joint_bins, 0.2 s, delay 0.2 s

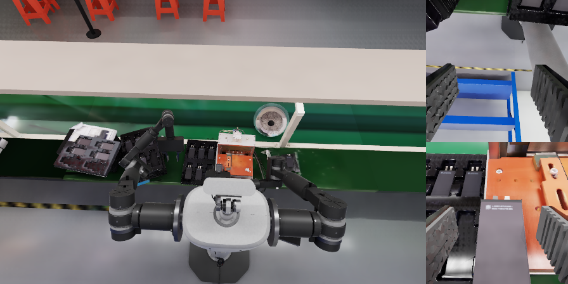R joints -47 107 0 -93 -10 112 88, 375 32 150, 79 -2 -62, -3 -100 0, 55. L joints -130 -76 133 -103 -76 132 -78, 391 305 232, -50 -3 -86, 6 -100 0, 53. Camera -175 31 1445, 49 3 -87, 5 -100 -1

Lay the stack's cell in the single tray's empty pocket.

128 128 128 128 128 128 128 177 128 128 128 128 128 128 128 166
